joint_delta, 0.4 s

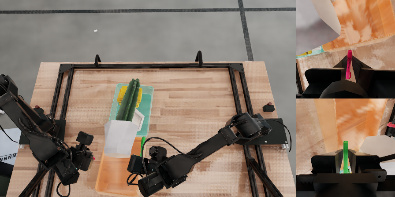R joints 29 128 102 -40 34 124, -163 37 105, 34 55 -76, 10 78 61, 10. L joints -42 77 47 -50 -24 -23, -134 248 109, 16 -39 -90, -89 33 -31, 10. Camera -317 -10 1010, 45 2 -90, 1 -100 -2

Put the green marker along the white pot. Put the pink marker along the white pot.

R500499499500500499490 L445566507545386867490
